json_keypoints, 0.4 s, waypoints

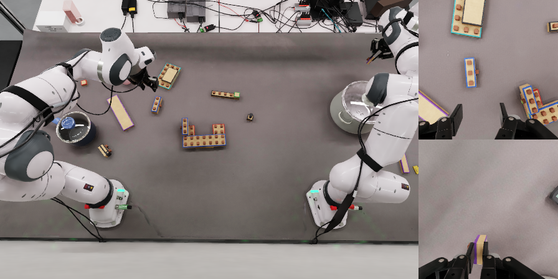R 703 -829 139, 3 5 -100, -73 -68 -6, 15. L 445 316 248, 4 -11 -99, -24 -97 10, 54. Camera -154 26 1214, 34 1 -94, 1 -100 -1
{"right": {"points": [699.1, -835.6, 258.5, 715.6, -817.2, 139.7, 689.7, -841.1, 137.7]}, "left": {"points": [441.1, 329.3, 367.5, 436.3, 280.1, 252.0, 454.3, 351.7, 244.6]}}

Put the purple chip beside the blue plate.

{"right": {"points": [660.8, -786.6, 292.8, 667.6, -765.3, 174.5, 653.9, -779.8, 172.7]}, "left": {"points": [437.6, 293.7, 380.6, 424.2, 236.2, 269.8, 453.8, 302.1, 256.4]}}
